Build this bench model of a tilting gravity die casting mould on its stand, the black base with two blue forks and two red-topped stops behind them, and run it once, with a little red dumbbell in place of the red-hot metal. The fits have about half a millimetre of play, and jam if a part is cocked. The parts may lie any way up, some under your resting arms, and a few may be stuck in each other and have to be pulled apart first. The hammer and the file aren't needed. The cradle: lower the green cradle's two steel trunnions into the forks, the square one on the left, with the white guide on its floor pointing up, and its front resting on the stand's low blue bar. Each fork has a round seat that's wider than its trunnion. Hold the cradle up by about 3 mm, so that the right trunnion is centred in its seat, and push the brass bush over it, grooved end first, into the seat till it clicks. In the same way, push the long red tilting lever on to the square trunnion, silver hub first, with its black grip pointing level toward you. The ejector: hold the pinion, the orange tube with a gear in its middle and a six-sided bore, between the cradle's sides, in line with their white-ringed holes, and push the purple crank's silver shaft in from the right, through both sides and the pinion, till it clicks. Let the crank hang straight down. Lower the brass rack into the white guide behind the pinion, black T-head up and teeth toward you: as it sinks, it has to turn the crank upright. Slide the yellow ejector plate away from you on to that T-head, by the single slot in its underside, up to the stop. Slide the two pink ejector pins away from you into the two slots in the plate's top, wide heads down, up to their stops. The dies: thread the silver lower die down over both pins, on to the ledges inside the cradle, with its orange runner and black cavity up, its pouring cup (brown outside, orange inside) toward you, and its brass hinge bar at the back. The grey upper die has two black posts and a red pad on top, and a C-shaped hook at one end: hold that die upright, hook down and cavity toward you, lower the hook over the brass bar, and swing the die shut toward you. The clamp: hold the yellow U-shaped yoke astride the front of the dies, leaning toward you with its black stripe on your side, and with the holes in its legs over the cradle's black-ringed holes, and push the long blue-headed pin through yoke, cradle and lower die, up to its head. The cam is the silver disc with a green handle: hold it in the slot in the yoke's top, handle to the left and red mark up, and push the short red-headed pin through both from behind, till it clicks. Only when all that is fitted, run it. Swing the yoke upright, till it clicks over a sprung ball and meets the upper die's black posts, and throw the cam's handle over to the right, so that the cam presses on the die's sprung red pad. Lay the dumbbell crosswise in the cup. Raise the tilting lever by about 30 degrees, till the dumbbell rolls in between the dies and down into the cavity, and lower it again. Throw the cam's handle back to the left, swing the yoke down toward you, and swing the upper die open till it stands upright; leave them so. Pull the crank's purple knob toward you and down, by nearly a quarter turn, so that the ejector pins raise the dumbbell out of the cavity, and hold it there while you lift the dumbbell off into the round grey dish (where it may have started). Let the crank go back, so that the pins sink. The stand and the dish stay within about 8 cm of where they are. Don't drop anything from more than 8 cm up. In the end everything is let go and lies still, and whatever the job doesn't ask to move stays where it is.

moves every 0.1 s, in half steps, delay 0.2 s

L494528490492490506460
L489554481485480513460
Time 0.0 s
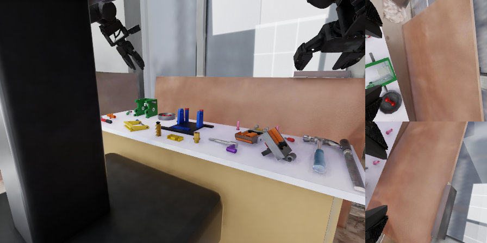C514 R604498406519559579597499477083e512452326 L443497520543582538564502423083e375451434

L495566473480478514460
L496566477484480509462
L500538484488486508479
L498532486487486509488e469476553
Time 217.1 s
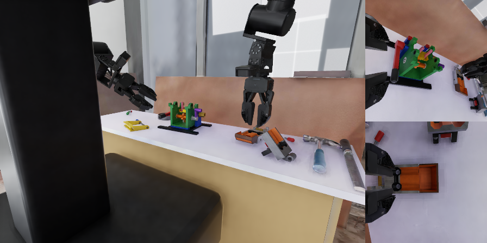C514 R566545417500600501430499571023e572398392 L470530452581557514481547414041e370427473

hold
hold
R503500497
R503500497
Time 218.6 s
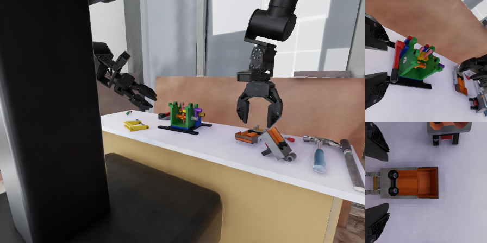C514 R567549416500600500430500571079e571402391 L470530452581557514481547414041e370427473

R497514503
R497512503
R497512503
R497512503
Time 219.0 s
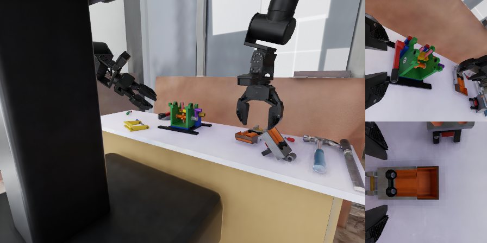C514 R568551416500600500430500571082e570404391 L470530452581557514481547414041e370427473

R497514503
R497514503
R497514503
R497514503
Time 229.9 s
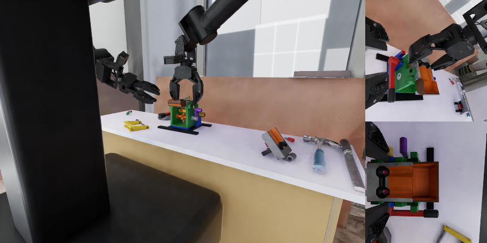C514 R504534455501600499414501551078e553418407 L473524463590544503480546414041e371425475

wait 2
R502454499
R502408499
R518418487497490500500
R531448466493478501500
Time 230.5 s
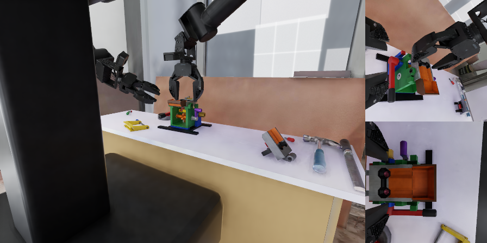C514 R504529454501600498414502551079e555416407 L473524463590544503480546414041e371425475

R531476466493482498500
R534496463493482498500e517490483
R540510448490474498500e516494481
R541512455490480498500
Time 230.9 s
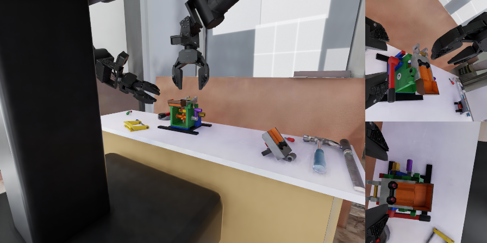C514 R509519448501600495408503540079e561408404 L473524463590544503480546414041e371425475

R541512455490478498500
R548512449490474498500
R544510452490480498500
R542510454490480498500
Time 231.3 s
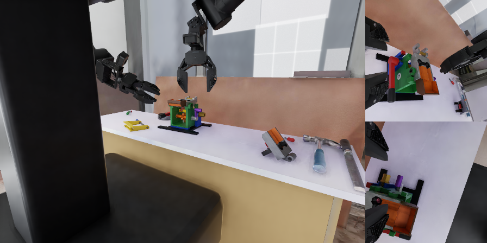C514 R516521438503599488403506522079e563406402 L473524463590544503480546414041e371425475

R547512450490474498500
R542512454490478498500
R542510454490478498500
R545512448490474498500
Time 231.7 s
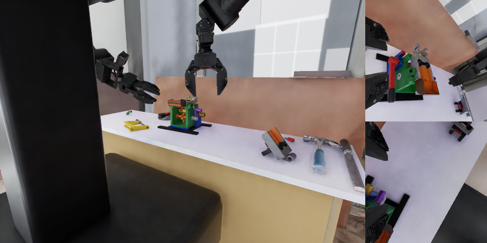C514 R524524429507598482400508505079e565404401 L473524463590544503480546414041e371425475

R541510452490480498500
R538510452490480498500
R545512448489474499500
R539510451489478499500
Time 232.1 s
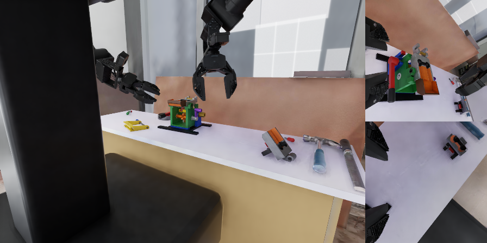C514 R532526419511597478401509487079e566404400 L473524463590544503480546414041e371425475

R539508454490478498500e508508485
R544510447490474498500e509508482
R531512447490480501500
R531512447489478499500
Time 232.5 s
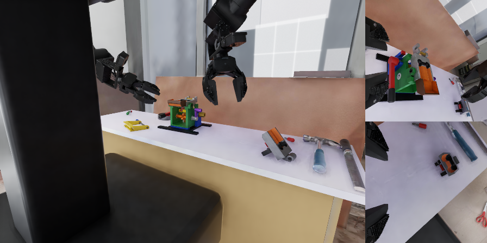C514 R541528410517595474405509469079e567404398 L473524463590544503480546414041e371425475

R540512442489474499500
R533510446489478499500
R533510446489480499500
R535512449490476501500
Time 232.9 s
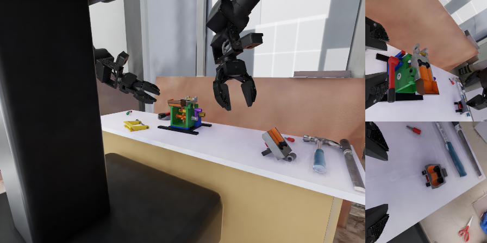C514 R549530400523593471412507452079e568404396 L473524463590544503480546414041e371425475

R533510446489480499500
R516504466493490498500
R514504473494490500500
R516506473496488501500
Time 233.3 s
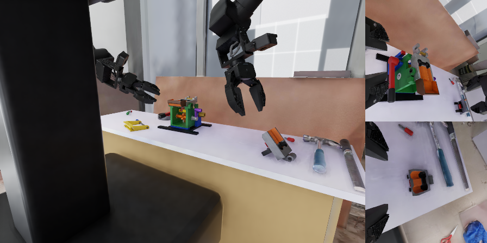C514 R555532392528591469420504440079e568405395 L473524463590544503480546414041e371425475

R517504470494490500500
R515502477494492500500
R511504482497492500500
R508502485497494500500
